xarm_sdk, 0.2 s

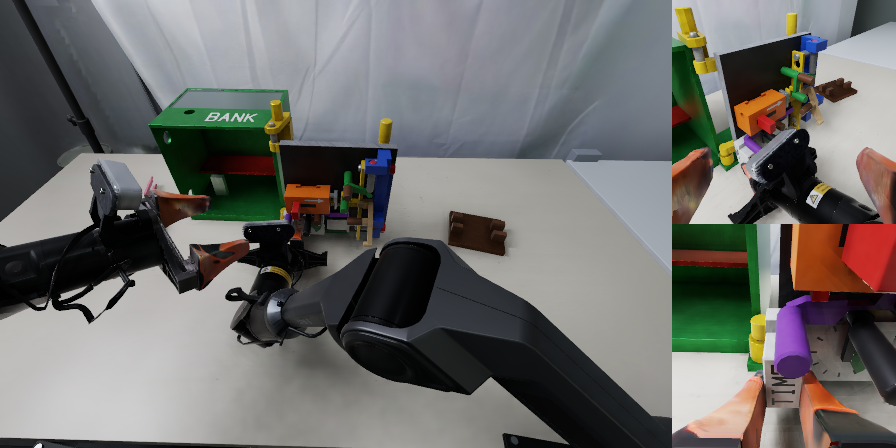R 408 81 34, 96 -5 -27, -5 -100 1, 22. L 278 146 195, 62 -73 -27, -76 -64 -2, 99. Camera -14 -12 481, 72 0 -70, 0 -100 0
right.set_servo_cartesian([407.5, 80.8, 34.0, 177.7, -74.5, -0.9])
right.set_gripper_position(186)
left.set_servo_cartesian([278.0, 145.5, 195.4, -176.2, -74.6, -53.5])
left.set_gripper_position(847)

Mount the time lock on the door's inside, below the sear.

right.set_servo_cartesian([408.4, 76.9, 33.3, 179.8, -74.9, -3.0])
right.set_gripper_position(0)
left.set_servo_cartesian([277.9, 145.5, 195.3, -176.2, -74.5, -53.5])
